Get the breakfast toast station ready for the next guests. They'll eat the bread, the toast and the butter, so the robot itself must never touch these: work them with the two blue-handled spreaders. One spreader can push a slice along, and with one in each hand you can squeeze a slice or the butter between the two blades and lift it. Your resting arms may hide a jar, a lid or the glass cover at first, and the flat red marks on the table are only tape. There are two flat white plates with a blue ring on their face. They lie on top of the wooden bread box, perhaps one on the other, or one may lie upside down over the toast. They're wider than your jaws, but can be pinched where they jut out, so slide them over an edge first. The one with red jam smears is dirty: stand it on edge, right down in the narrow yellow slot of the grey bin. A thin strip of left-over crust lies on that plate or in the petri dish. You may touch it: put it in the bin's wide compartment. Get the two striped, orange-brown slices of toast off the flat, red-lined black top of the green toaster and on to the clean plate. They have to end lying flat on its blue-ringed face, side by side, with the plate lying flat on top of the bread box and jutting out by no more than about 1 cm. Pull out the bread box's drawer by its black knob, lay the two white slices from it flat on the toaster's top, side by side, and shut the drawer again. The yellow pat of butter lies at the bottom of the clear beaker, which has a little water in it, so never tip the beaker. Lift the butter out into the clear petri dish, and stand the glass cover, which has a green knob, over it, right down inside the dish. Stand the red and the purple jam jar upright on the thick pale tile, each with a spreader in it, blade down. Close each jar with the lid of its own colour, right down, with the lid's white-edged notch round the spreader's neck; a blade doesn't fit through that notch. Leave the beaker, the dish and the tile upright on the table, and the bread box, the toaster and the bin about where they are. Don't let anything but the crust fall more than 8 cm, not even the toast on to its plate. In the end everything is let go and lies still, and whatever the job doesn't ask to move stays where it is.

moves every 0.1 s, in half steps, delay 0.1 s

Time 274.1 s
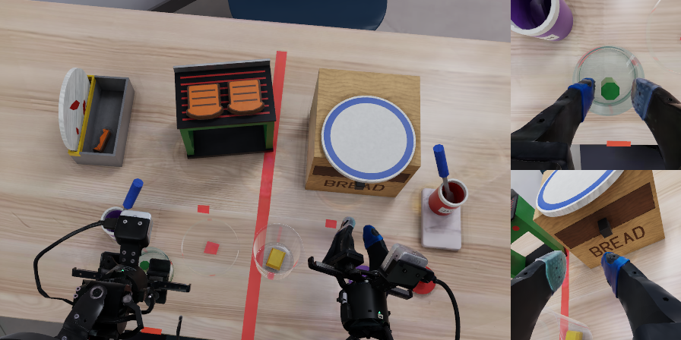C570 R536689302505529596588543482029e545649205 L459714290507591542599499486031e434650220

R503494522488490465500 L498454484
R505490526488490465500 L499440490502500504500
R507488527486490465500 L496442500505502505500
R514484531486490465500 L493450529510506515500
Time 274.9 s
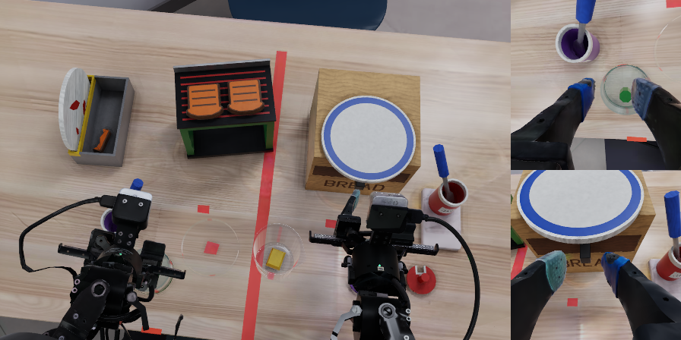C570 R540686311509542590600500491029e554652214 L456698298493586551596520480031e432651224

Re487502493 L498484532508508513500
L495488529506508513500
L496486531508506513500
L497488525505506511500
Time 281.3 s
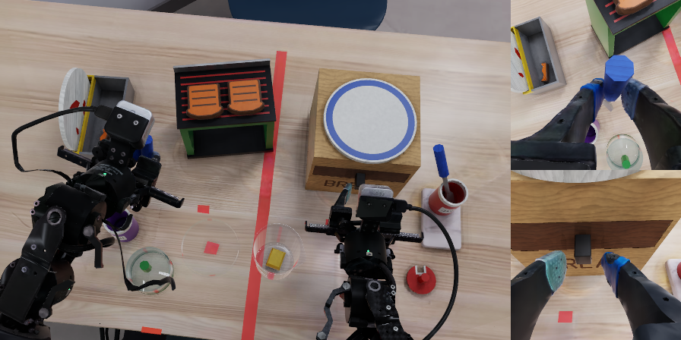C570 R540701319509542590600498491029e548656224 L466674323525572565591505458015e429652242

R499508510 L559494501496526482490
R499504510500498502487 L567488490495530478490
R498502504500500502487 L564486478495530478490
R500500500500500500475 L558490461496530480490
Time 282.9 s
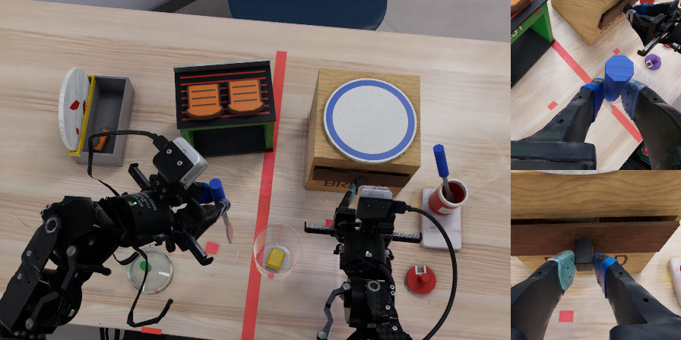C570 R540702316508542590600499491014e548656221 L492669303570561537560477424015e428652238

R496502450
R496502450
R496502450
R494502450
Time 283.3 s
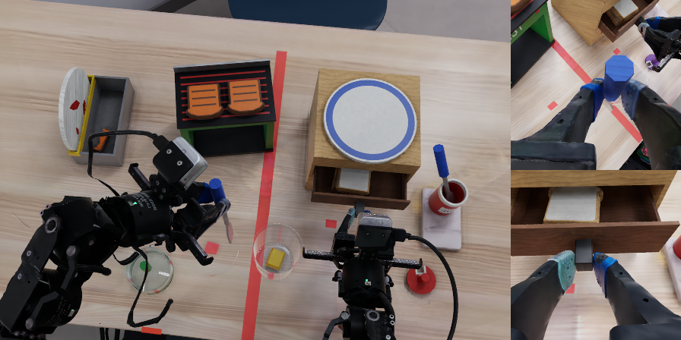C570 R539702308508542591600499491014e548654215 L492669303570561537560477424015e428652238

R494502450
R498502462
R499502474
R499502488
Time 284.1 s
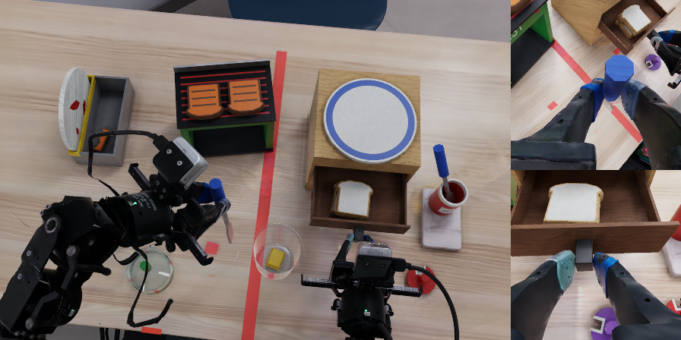C570 R538702300508541591600499491024e549651208 L492669303570561537560477424015e428652238

R500500498498500500507
R501480488
R501456478
R519442490491502491500
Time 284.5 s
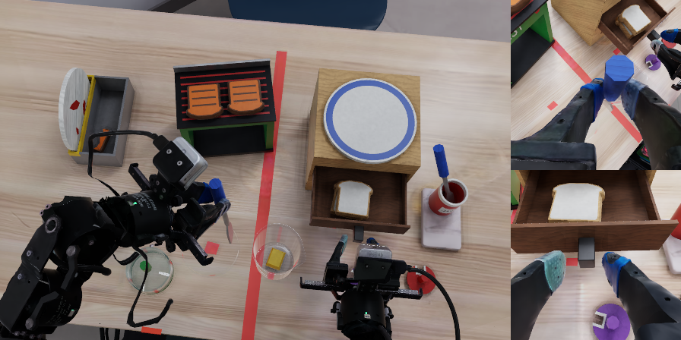C570 R537700298507543590600500492031e550650207 L492669303570561537560477424015e428652238

R539438505484502482500
R530450515492502487500e512492497
R538464518490496487500e517494504
R554478514480492484500
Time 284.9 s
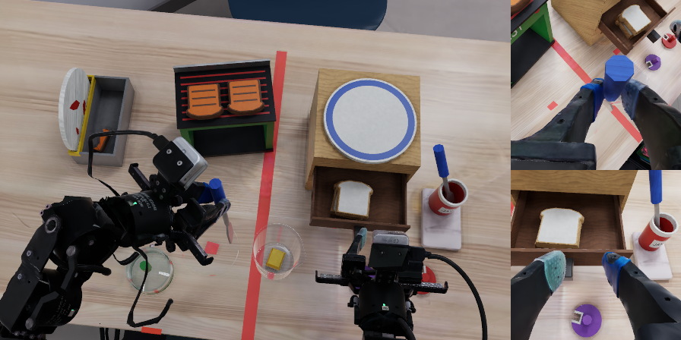C570 R543691298512550586599490492031e555646205 L492669303570561537560477424015e428652238

R559472519486492482500
R550480534488492483500
R551494542484490484500
R562494551486490482500
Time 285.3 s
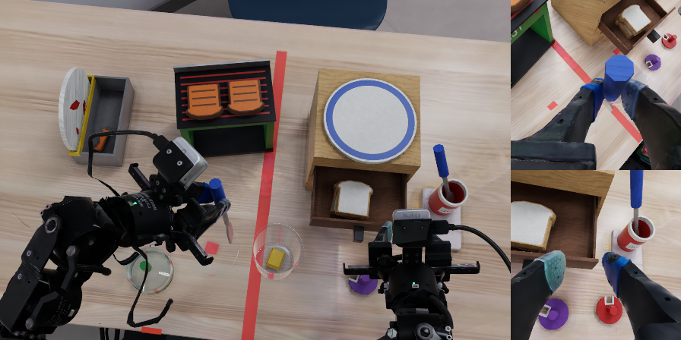C570 R555688303513560579597477502031e563645211 L492669303570561537560477424015e428652238

R558504552486494484500
R548508551486496486500
R539508544489496489500
R530508535491496491500
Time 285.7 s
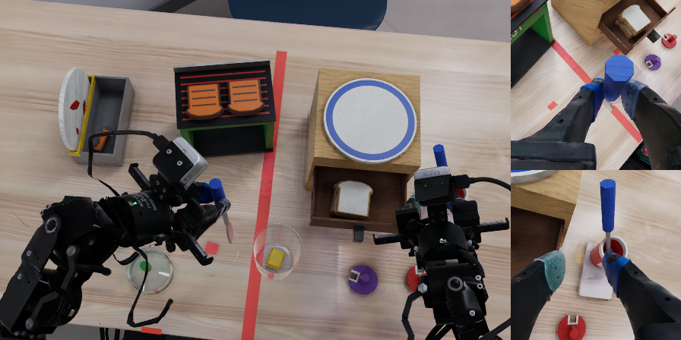C570 R563689311515565574595469508031e567646220 L492669303570561537560477424015e428652238

R527508527491498491500
R516504514495500495500
R512504513
R510508515498500496500
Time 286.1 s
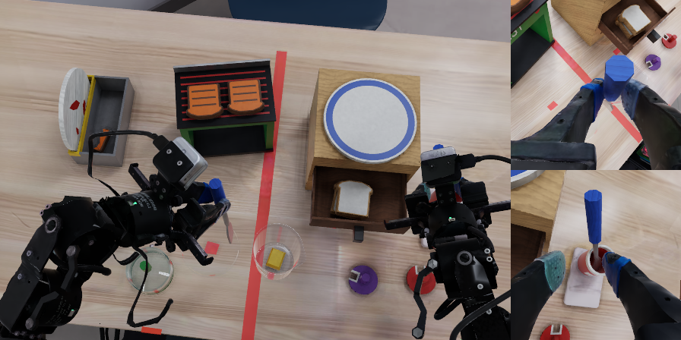C570 R567690316517568572593466511031e568647226 L492669303570561537560477424015e428652238

R510508517
R508506515
R505508511498500498500
R506506513
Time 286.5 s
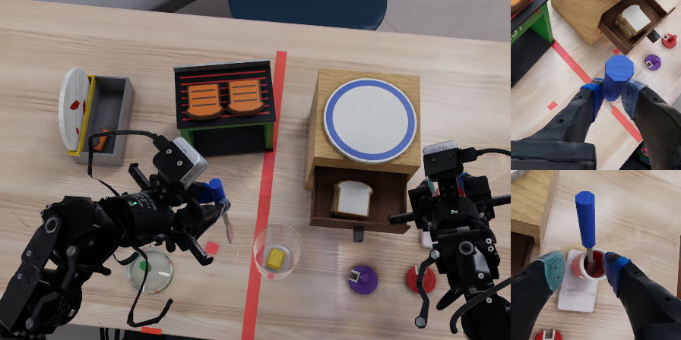C570 R569692318518569570593464511031e568647229 L492669303570561537560477424015e428652238

R506506515498498498500
R503504510
R501500506
hold
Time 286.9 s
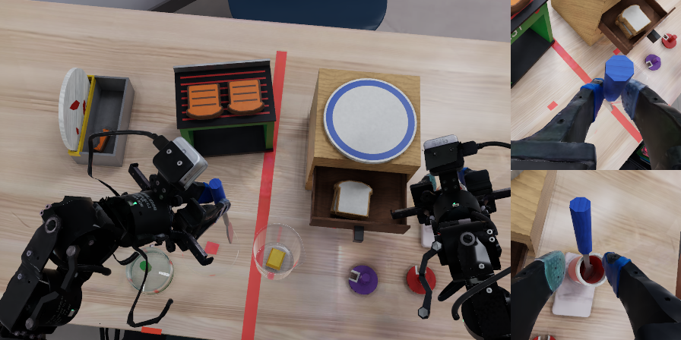C570 R570693320518569570592464512031e568647231 L492669303570561537560477424015e428652238

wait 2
R501508512
R504518520502502500500
R505522522
R504522520
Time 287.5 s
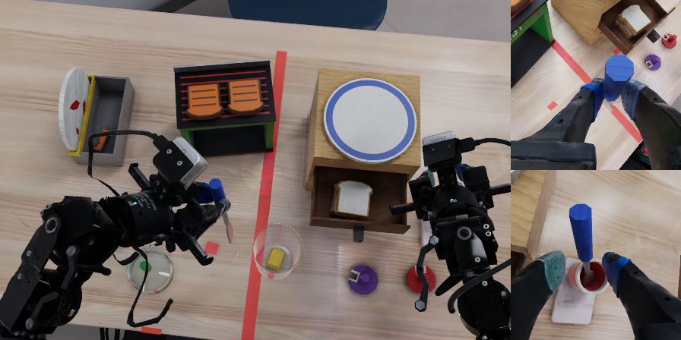C570 R571695323519569570592463511031e567648233 L492669303570561537560477424015e428652238

R504516516
R504512514
R503506508500502500484
R500502504500502500484
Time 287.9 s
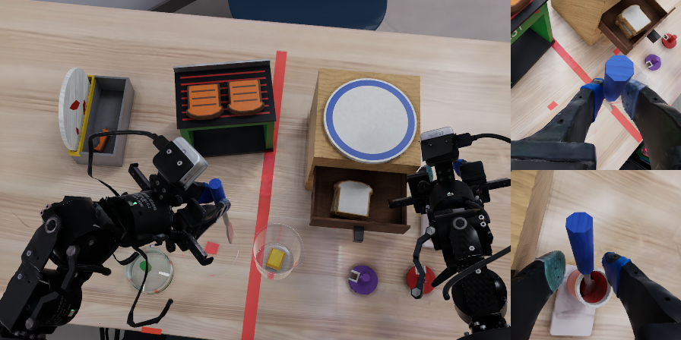C570 R571698325519569570592464511024e565649236 L492669303570561537560477424015e428652238

R500500502500500500476
R502500500500500500484
R502500500500500500486
R502500500500500500486
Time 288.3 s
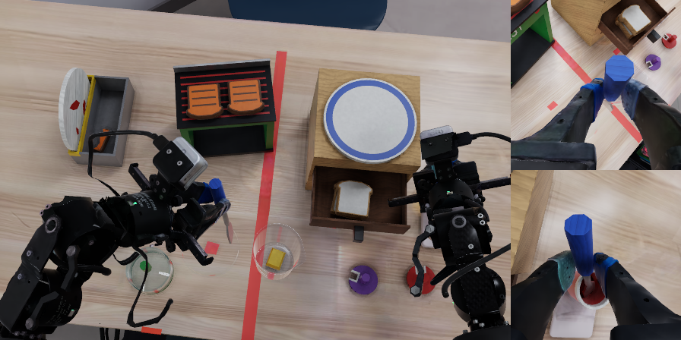C570 R571698326519569570592464511014e566649236 L492669303570561537560477424015e428652238

R502500500500500500486
hold
R504484498509500507490 L515498492510510499490
R505468493516500516490 L532498484518520500490
R511454491516502518490 L541502475520526500490
R509444495516500516490 L545498475522528497490
R504436500515500510490 L549510474518522498490
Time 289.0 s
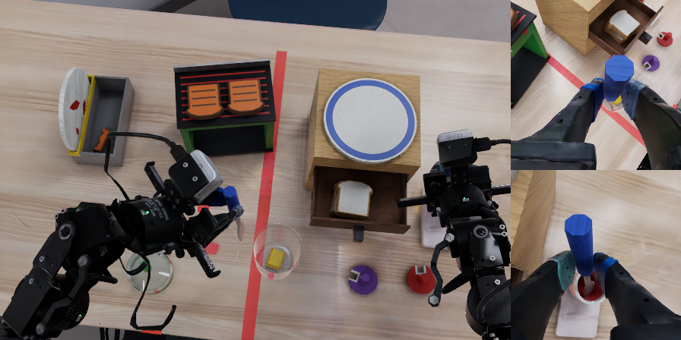C570 R572692325512564576596474507014e567648232 L498669301575556536550488414015e429652238

R502432498511500507490 L555520473514516498490
R498428498507498505490 L538518479504510498490e504502504
R500426498506498503490 L515508490e489494511
R479440478508492503490 L498504500
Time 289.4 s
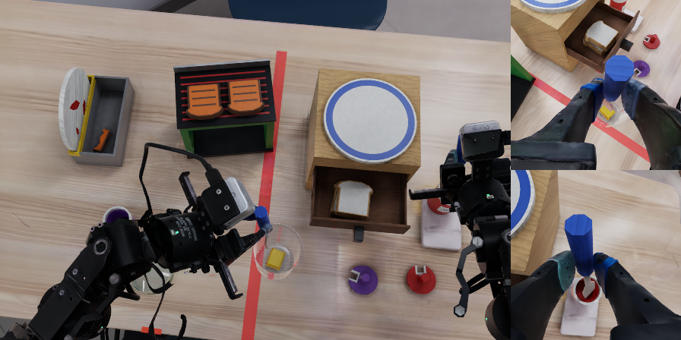C570 R573677324508559580598479506014e570645227 L506671296579552532540494409015e431653237

R459456459509486505490
R450468448507482505490
R468474470506488501490
R467474474507488505490
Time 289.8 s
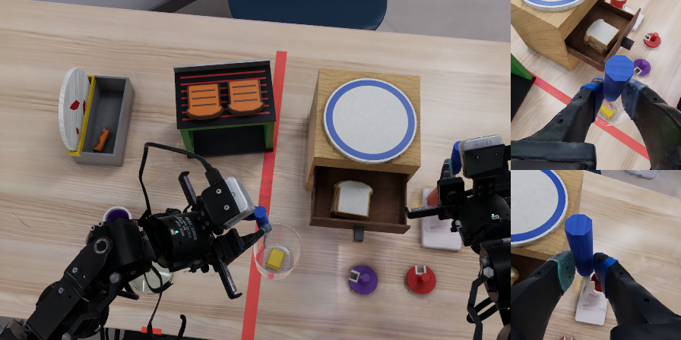C570 R565671316499556583597482514014e572641219 L506671296579552532541494409015e430653238

R454470465509484509490
R443468456509482511490 Le489494509
R460476470507488507490 Le489494509
R457478475507488509490
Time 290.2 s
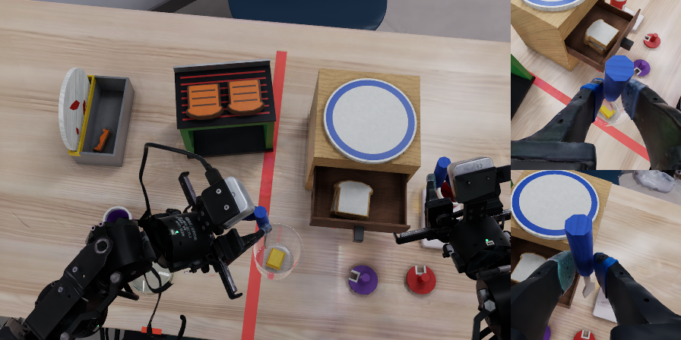C570 R557666310487551585597487522014e571639212 L506671296579552532541494409015e429652239

R442476473510486515490
R430476468510484517490e476500465
R451482478507490511490
R451492480507492509490
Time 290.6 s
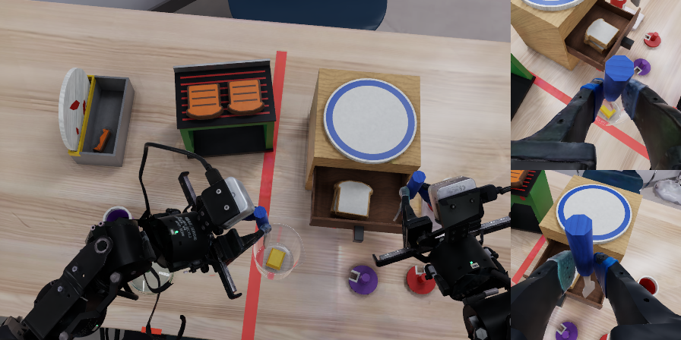C570 R547663305476546586595494530014e569638207 L506671296579552532541494409015e429652239

R441498477507492511490
R426504470506490515490
R449500480503492512490
R451508478501494508490
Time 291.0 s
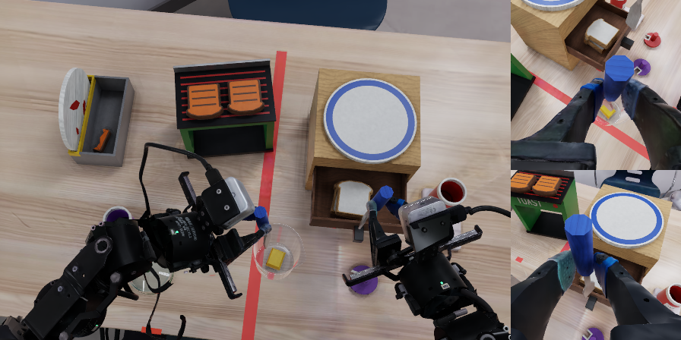C570 R534663300467540586593501536014e564639203 L506671296579552532541494409015e429652239

R444512472503494506490
R434518466501494508490
R455512477503496506490
R462514486 Le493496507
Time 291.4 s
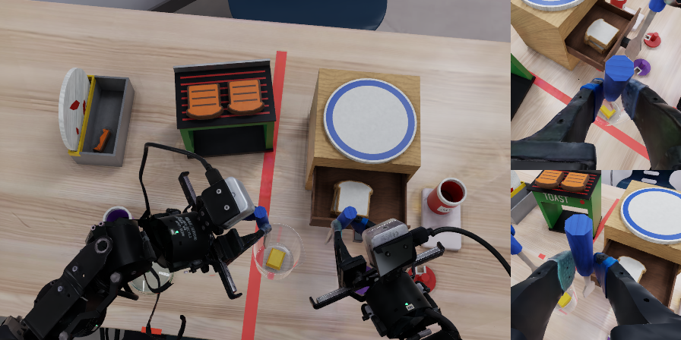C570 R523666295461537584591504540014e560639200 L506671296579552532541494409015e428652239

R467516492500498502490 Le493496507
R465518492
R475512497
R479510496
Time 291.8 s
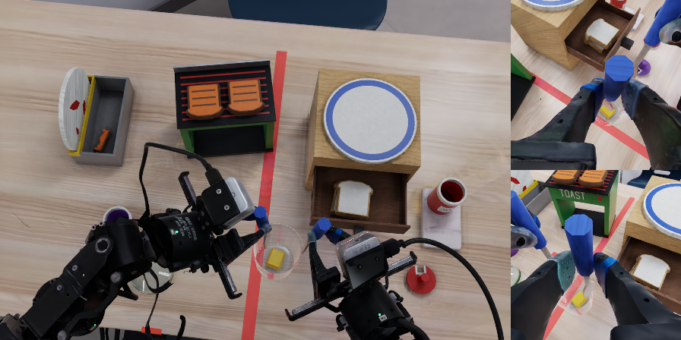C570 R518669293460536584591505542014e558640199 L506671296579552532541494409015e428651240

R484508498
R486506500500500500490
R490506499
R494504501
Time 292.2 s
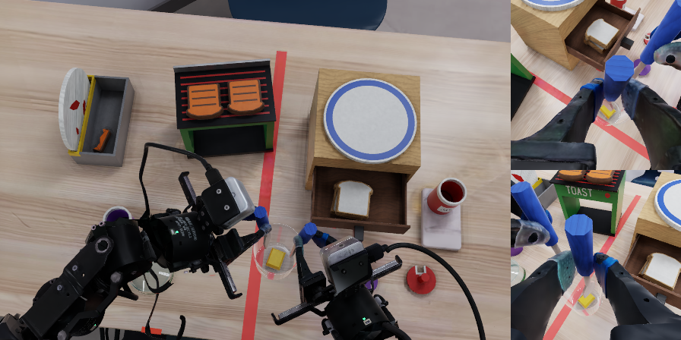C570 R514671292459537583590505542014e555642199 L506671296579552532541494409015e428651240

R496504502 L500504500
R500504502 L500506502
R502504502 L498510500
R502506502 L498510500
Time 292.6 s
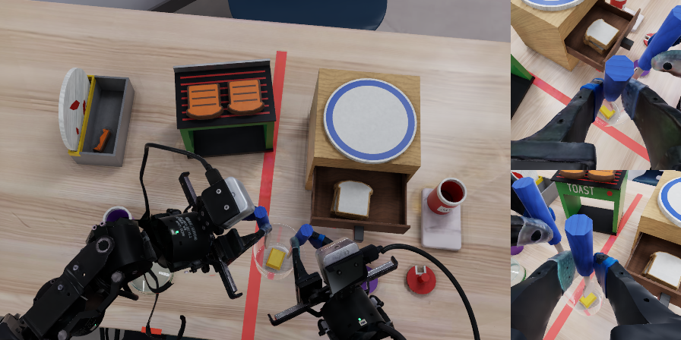C570 R513672292459537584591505542014e555642199 L506672297579552532541494409015e428651240

L500506498
L500504498
hold
hold
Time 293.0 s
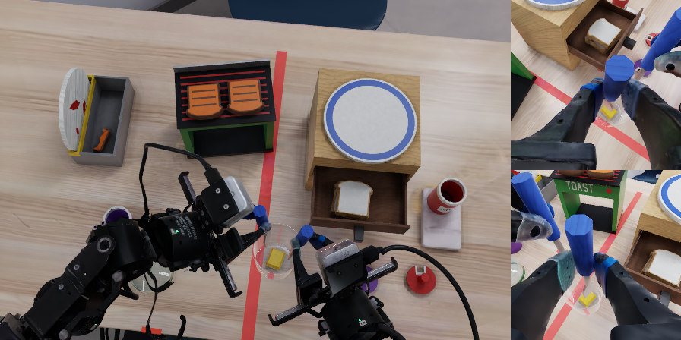C570 R514673292459537584591505542014e555642199 L506672297579552533541494409015e428651240

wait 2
R498508500 L500512498
R496516500502502502490 L498520498498502502490
R498534498 L498534496
R498544498500504500490 L498540498500502500490
R498550498 L498548498
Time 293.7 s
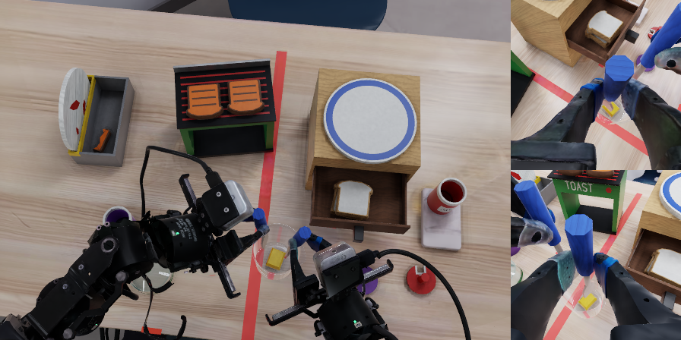C570 R513678292461535585591505540014e553643200 L505678297579552532540496408015e428651239

R498546498 L500546496
R502532500 L500530496e493496509
R500526498 L502522498e491494511
R500522500 L498522502
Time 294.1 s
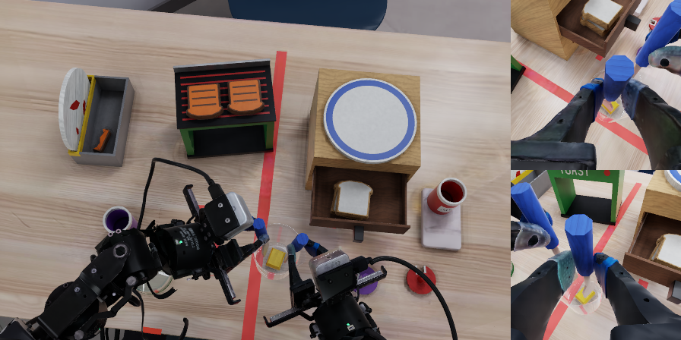C570 R513684293462535585592505539014e552645201 L506684296580552530539494408015e428652239

R500524498 L498520504
R498520498 L500518502
R498516498 L500512502
R498514498 L502510502
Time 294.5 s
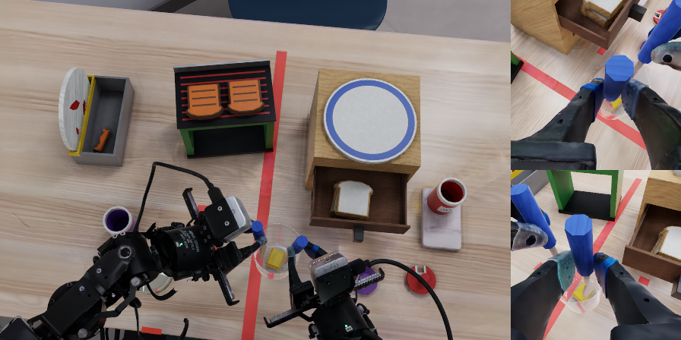C570 R513688293462535585592505539014e551646202 L505689296579553531540494408015e428651240

R498514498 L502512504
R498516498 L502514502e495498513
R498512498 L500506502e493496513
R498506498 L498502502
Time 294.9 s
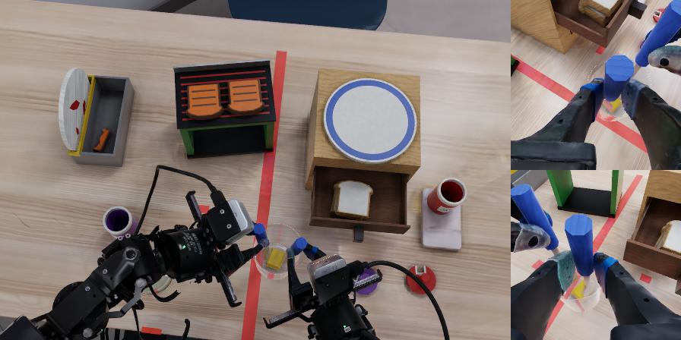C570 R513690293462535586592504539014e551647203 L506691296579553530539494408015e428652240

R498500498 L499498506
L500498504
L500498504
hold
hold
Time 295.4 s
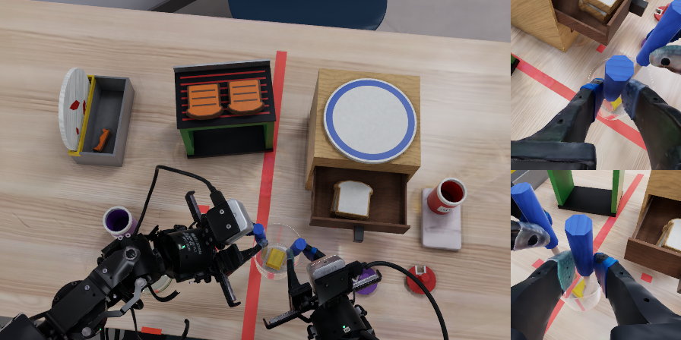C570 R513691292462535585592505539014e551647203 L505691296579553531539494408015e427651241

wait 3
R500504500 L500502500
R500506498 L500506500
R500512498 L498514500
R498516498 L498518500
R498522500 L500522500
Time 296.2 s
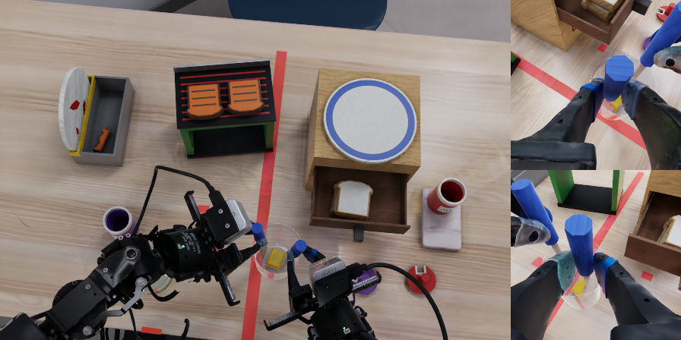C570 R513693292462536585592505539014e550647203 L505693296579553531540494409015e428651241

R498522502 L502522500
R498520502 L502520498
R496516500 L502518496500502498490
R496508500500498504490 L504510498e497498510
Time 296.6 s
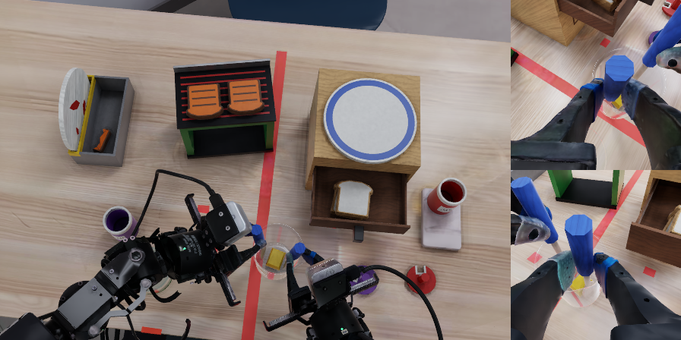C570 R513697292462536585592505539014e550648205 L505697297579552532540494409015e429652242

R496502500 L502506498498502496490e495498511
R498500504502500504490 L502500498
R498500502 L500504498498500498490
R496500502502502504490
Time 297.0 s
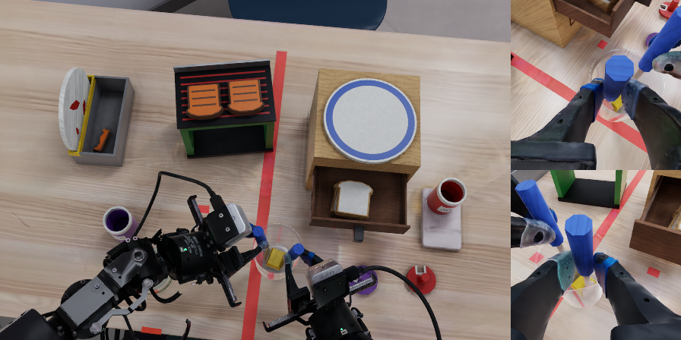C570 R513697292460534585591506540015e549649205 L506697296581551531540493408015e428652243

R494500503503502506490 L502502498498500496490
R496500502 L504500498
R496498502 L504500496
R496494502 L504496496
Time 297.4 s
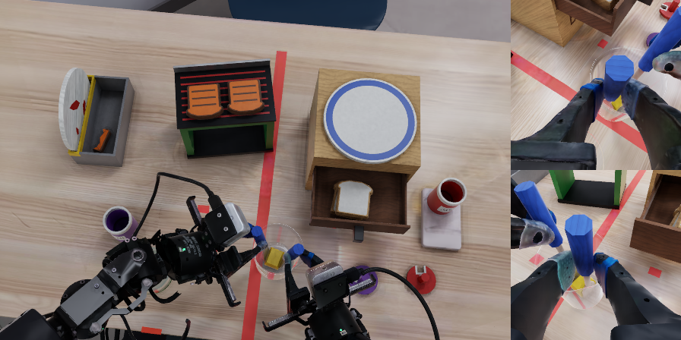C570 R512698292460533586592507539015e549649205 L505698297581550531540492409015e428652243

R496492502 L504494498
R496488502 L506486499e493494509
R498480504 L506480501e491494511
R501474508 L508474501
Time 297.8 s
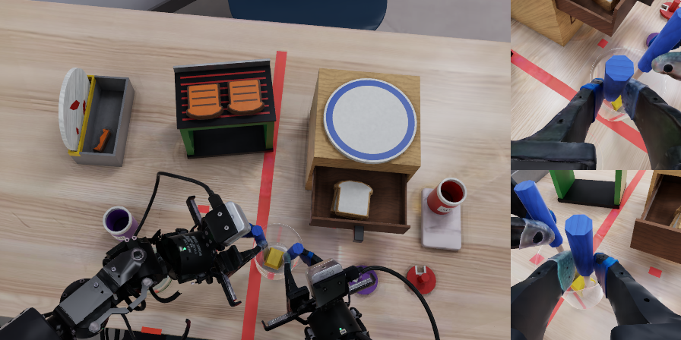C570 R512697293460534585592508539015e549649205 L505697297580551531541492409015e428652243

R501476506 L508474501
R498480504 L508478499
R498482504 L506484499
R498488504 L506490499
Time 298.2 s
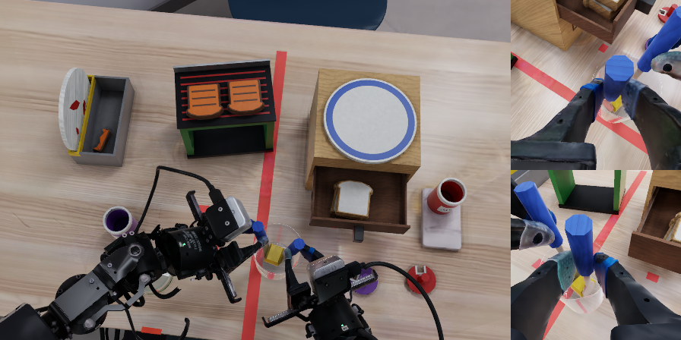C570 R512694293460534585592508539015e549648205 L506694297580551531540492409015e427651244

R498492502 L506490497
R498494502 L506492497
R498494502 L506492497
R498494502 L506494497
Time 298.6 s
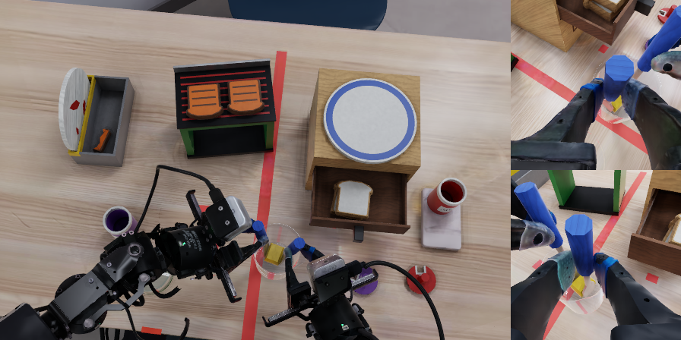C570 R512693293461534585592508539015e550648205 L506693297580551531540492409015e427651244

R498494502 L506494497
R498494502 L506494497
R498496500 L504496498
L504496498
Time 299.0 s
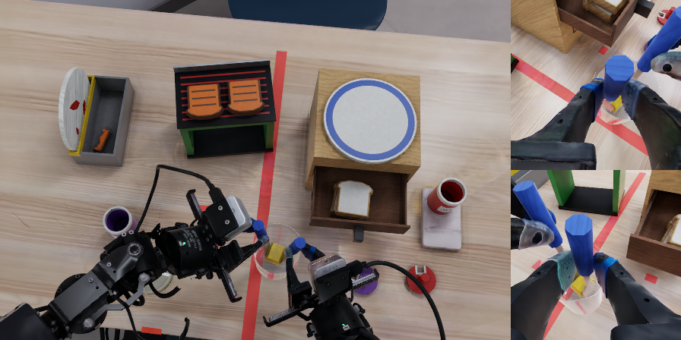C570 R513693293461534586592507539015e550648205 L506693297580551531540492409015e427651244

hold
hold
hold
hold
hold
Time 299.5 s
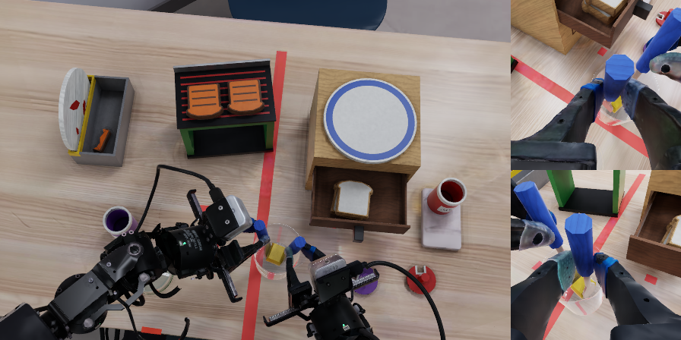C570 R513693293461533586592507539014e550648204 L506692297581550531540492409014e427651244

hold
R500496500 L500496500
R500494500500498502490 L502494502
R500484502 L500486502
R498478502 L500480502
R498468502 L500468502
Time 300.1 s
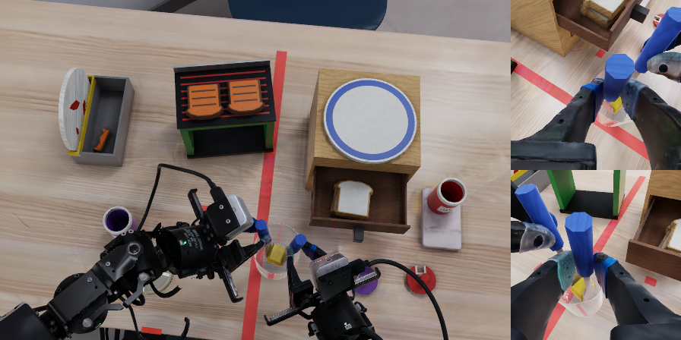C570 R513691294460532586591508540014e551648204 L507691297581550530540491409014e426650244

R500462502 L500460502500498498490
R502454504500498500490 L502452504
R502450504 L501448506
R500446504 L500448504502498500490
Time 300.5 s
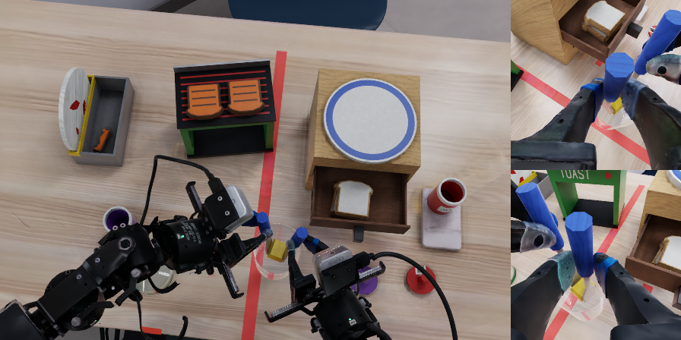C570 R513683294459533585591508540014e552646202 L507683298581549531540490409014e425649245

R500446504502498500490 L500448504
R485454506502492498490 L484456504502492500490
R468462506502488498490 L468462504502488498490
R446476504502482496490 L444478505502482496490
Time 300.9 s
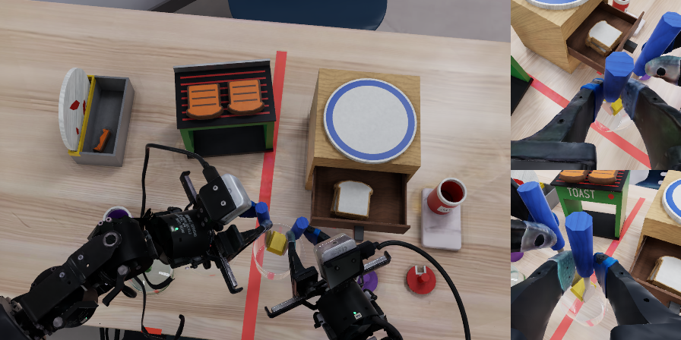C570 R511674295457533584590507543014e553645202 L505673298581549533543491410014e422647244

R434486506502480496490 L432488504502478496490
R432504508500478500490 L432504504500476500490
R439516509498478502490 L438516505500478504490
R449538508496482502490 L450534504498482504490
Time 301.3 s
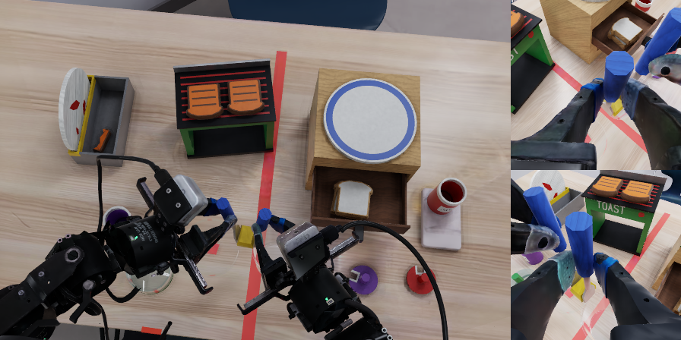C570 R499671297446531578583505555014e552649207 L493671299576546545555491417014e415639238

R457550509495486505490 L456546505497486506490
R461556509495488505490 L459558507495488507490
R463560510496490502490 L461558509496490504490
R463562508496492500490 L461562509498492502490
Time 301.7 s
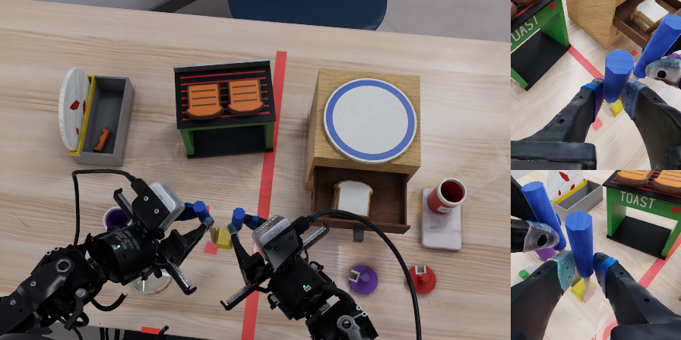C570 R491680299438531572577508563014e549653214 L485679301571548552563491423014e414637235

R464558506496494500490 L462560504498494502490
R476540501 L474542501
R484534500 L482532502
R486534502500498498490 L486532504
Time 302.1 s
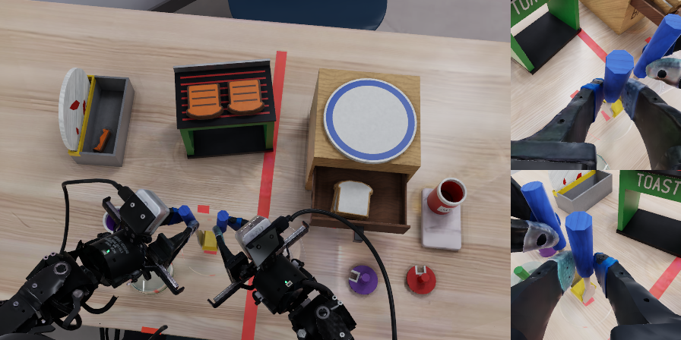C570 R486688300436532570575509565014e545656218 L480688302569548554565491425014e415639234

R490532501 L488536501
R496528500 L494530499
R498524500 L496524500e513514494
R498524500 L496524500
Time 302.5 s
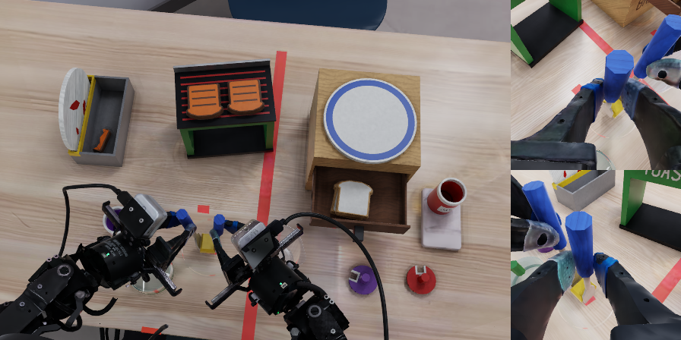C570 R485694300435532569575508566014e544656220 L479693302569549554565491425014e416640234

R498518500 L494520501
R498516500 L496516500
R498512500 L496512500
R498510500 L496510500
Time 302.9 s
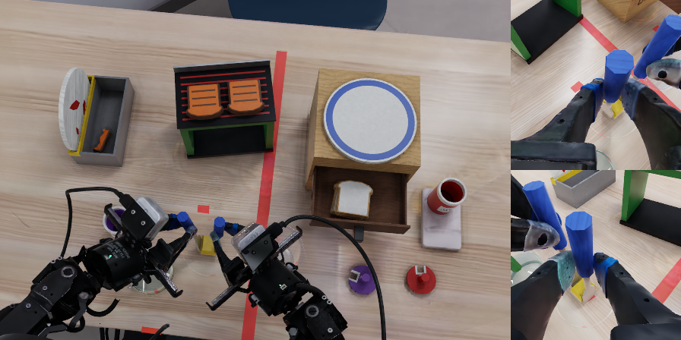C570 R485696300435532569575508566014e543657221 L479696302569549554566490425014e418642233

R498506500497500494490 L498506500501500506490
R496504502497500490490 L500506500501500510490
R500504502499500490490 L496504502501500512490
R504504502499500492490 L492502503501500510490
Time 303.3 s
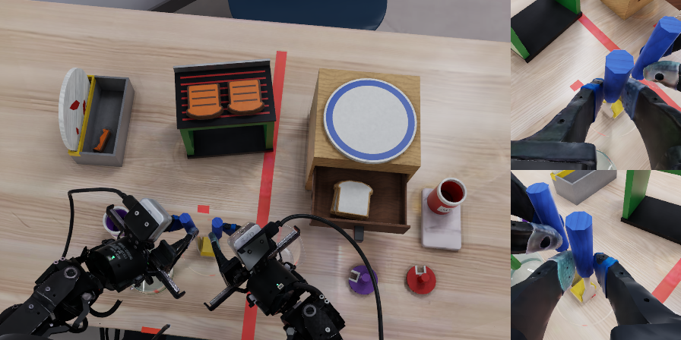C570 R484697300436534568574507567014e543657221 L479696301568550554565492425014e418643233

R512506503499502494490 L486504502501500508490
R516506502 L480504502501498506490
R514508500e515498504 L480506504501498506490
R512508503e513498505 L484508504501498508490
